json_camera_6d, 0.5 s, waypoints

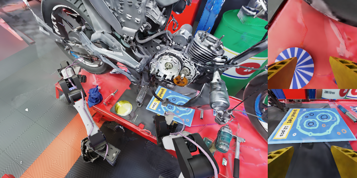R 219 205 855, 40 -27 88, 89 36 -29, 90. L -452 -73 1063, 0 15 99, 100 -1 0, 76. Camera 838, 0 -63 -78
{"right": {"position": [0.219, 0.205, 0.855], "rotation": [0.233, -0.895, -0.381, 0.888, 0.355, -0.292], "gripper": 0.090}, "left": {"position": [-0.452, -0.073, 1.063], "rotation": [-0.013, -0.989, 0.146, 1.000, -0.013, -0.002], "gripper": 0.076}}

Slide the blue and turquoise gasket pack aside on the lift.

{"right": {"position": [0.230, 0.212, 0.885], "rotation": [0.196, -0.852, -0.486, 0.903, 0.350, -0.250], "gripper": 0.090}, "left": {"position": [-0.515, -0.098, 1.099], "rotation": [-0.048, -0.999, -0.019, 0.998, -0.048, 0.034], "gripper": 0.076}}
